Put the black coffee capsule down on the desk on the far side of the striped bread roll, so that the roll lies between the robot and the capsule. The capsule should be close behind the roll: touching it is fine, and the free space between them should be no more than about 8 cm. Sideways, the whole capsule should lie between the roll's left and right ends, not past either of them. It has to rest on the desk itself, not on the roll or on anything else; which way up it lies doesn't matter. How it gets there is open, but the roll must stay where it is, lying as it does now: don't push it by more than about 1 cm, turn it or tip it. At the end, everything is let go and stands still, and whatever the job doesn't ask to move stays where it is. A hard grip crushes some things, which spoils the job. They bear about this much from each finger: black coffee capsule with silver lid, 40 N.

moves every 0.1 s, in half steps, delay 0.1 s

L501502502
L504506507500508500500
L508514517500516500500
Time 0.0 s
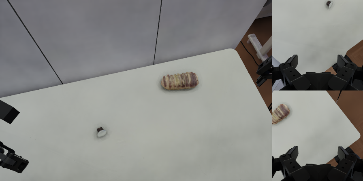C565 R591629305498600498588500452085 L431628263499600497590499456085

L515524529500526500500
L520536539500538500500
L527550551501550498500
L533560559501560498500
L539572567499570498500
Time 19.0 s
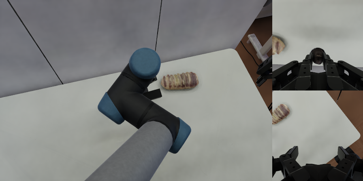C565 R591629305498600498588500452085 L501683336492596527405500470021

L532502528500504500490
L533504530
L535504531500506500490
L537504531
L539504532
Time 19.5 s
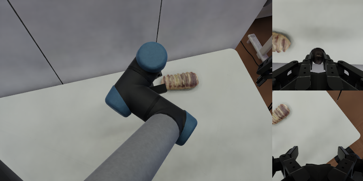C565 R591629305498600498588500452085 L506683341492596527404500472021

L539504532498506499490
L532504528
L532504526
L534504526500504500490
L536504529
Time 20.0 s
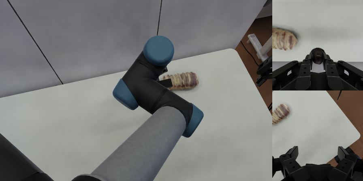C565 R591629305498600498588500452085 L511684346493596527403500474021

L538506529499504502490
L539506530499506502490
L539506532
L539506532
L532504526
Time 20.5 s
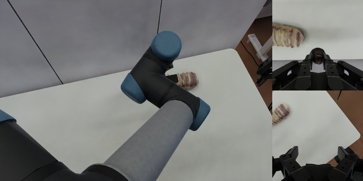C565 R591629305498600498588500452085 L516684350493596527403500476021

L533506524498504499490
L535506524
L537508525498506499490
L538508527
L540508528
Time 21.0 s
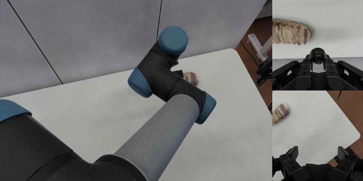C565 R591629305498600498588500452085 L521685355494596527403500478021

L540508528500506500490
L542510528
L535508524
L535510522
L535510522499504502490
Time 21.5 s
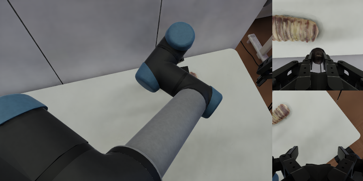C565 R591629305498600498588500452085 L526686359495596527402500480021

L537512523
L539512525
L541512526498504499490
L541512526
L541512524
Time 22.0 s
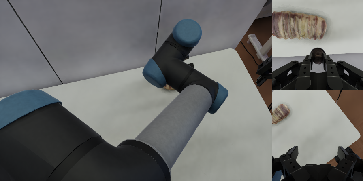C565 R591629305498600498588500452085 L532687363495596527402500481020

L536512520
L534512518
L531514517
L529514514
L527514514
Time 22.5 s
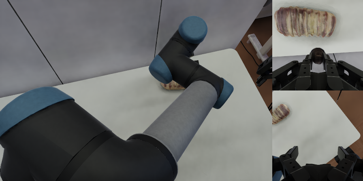C565 R591629305498600498588500452085 L537688366495596527402500482020

L526514511
L524512511
L521512508
L519510507
L517510507
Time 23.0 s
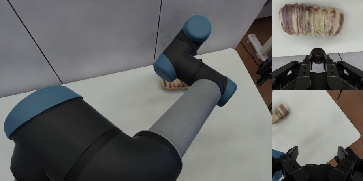C565 R591629305498600498588500452085 L540690369496596527402500482020

L515510506
L515508506
L513508504
L513508504
L512508503
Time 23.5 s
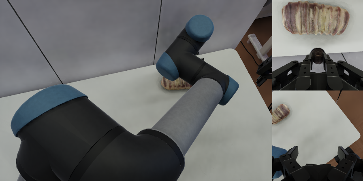C565 R591629305498600498588500452085 L542691370496596527402500482020

L510506503
L510506503
L510506503
L510506503
L508506502
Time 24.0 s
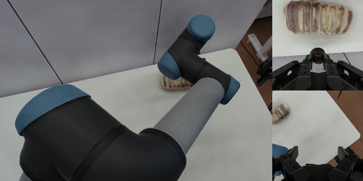C565 R591629305498600498588500452085 L543691371496596527402500482020

L508506500
L508506500
L508506500
L508506502
L510506503
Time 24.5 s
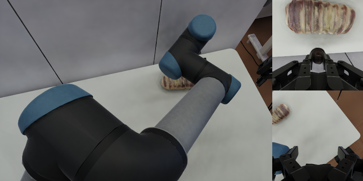C565 R591629305498600498588500452085 L544692371496596527402500482020

L508506502
L506504500
L504504499
L503504497
L502504499
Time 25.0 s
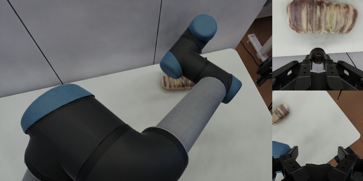C565 R591629305498600498588500452085 L545692372496596527402500482020

hold
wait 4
L500508500
L499518502
L499528502
L497536503
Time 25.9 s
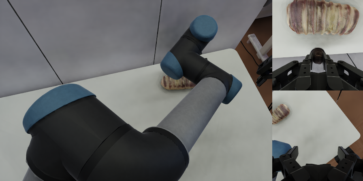C565 R591629305498600498588500452085 L546693372495596527402500482020

L498540501
L498542501
L498540501
L496538501
L496530501
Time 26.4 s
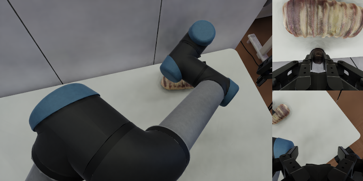C565 R591629305498600498588500452085 L546699372495596527402500482020

L496526501
L496518501
L496512501
L496508501500502500534
L496504499500502500534
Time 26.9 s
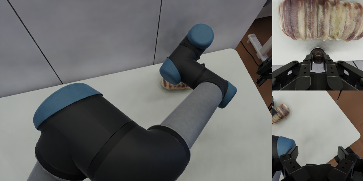C565 R591629305498600498588500452085 L546702372495596527402500482020

L496502499500502500534
L498500499500500500534
L498484499500500500524
L500466500500500500509
L500424500500500500531
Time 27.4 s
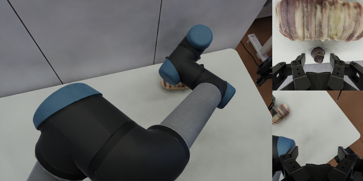C565 R591629305498600498588500452085 L545703372495596527401500483054

L502386501500500500531
L502352501502500501531
L504332501502500501531
L504362501502500501516
L504400501
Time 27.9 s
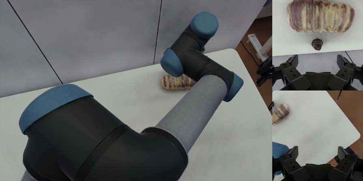C565 R591629305498600498588500452085 L545688372495596526401499483084

L504436501
L504462501
L504474501
L504482501
L504486501
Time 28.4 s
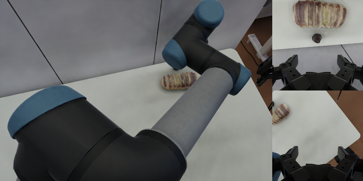C565 R591629305498600498588500452085 L545679372495596527401499483084

L504490501
L502494499
L502498499
hold
L500504500
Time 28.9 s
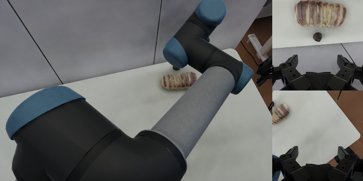C565 R591629305498600498588500452085 L545677372495596527401500483084

L498504499
L498506499
L498504499
L498504499
L498504499
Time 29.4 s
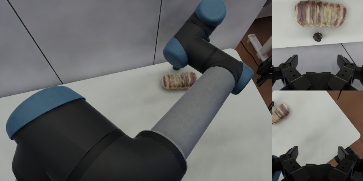C565 R591629305498600498588500452085 L545677372495596527401500483084

L500504500
hold
hold
hold
hold
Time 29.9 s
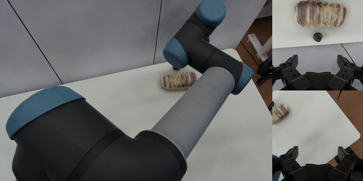C565 R591629305498600498588500452085 L545677372495596527401500483084

hold
hold
hold
hold
hold
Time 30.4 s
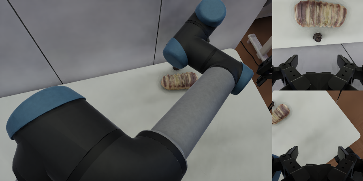C565 R591629305498600498588500452085 L545677372495596527401500483084

done
